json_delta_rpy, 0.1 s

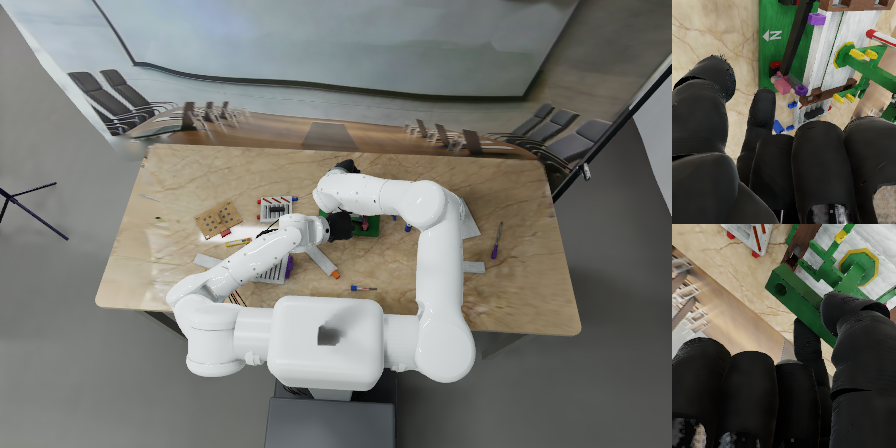R 563 -29 194, 0 -1 -100, -98 20 0, 13, tips 14 -133 184, 13 -157 184, -3 -130 114, 11 -124 105, 25 -126 96. L 405 0 155, 9 11 -99, 61 -79 -3, 24, tips -14 140 200, -13 162 187, -25 138 99, -4 131 97, 12 130 94. Camera -166 -34 1308, 47 3 -88, 5 -100 -1

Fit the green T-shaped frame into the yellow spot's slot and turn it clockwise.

{"right": {"position": {"x": -0.5, "y": -2.2, "z": 0.3}, "rotation": {"roll": 0.0, "pitch": 0.0, "yaw": -0.5}, "grip": 0.19}, "left": {"grip": 0.25}}
